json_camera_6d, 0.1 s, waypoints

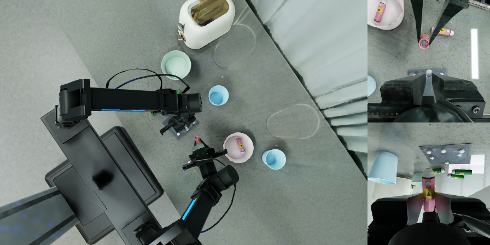R 56 74 1005, -26 -79 55, -92 38 11, 17. L 10 18 991, 23 41 88, -82 58 -5, 9. Camera 1131, 0 -6 -100
{"right": {"position": [0.056, 0.074, 1.005], "rotation": [0.291, 0.474, 0.831, -0.920, 0.378, 0.106], "gripper": 0.017}, "left": {"position": [0.010, 0.018, 0.991], "rotation": [0.530, 0.707, -0.468, -0.815, 0.577, -0.052], "gripper": 0.009}}

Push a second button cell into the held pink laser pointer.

{"right": {"position": [0.055, 0.073, 1.005], "rotation": [0.287, 0.476, 0.831, -0.920, 0.377, 0.102], "gripper": 0.000}, "left": {"position": [0.031, 0.031, 0.973], "rotation": [0.500, 0.671, -0.547, -0.820, 0.571, -0.050], "gripper": 0.000}}
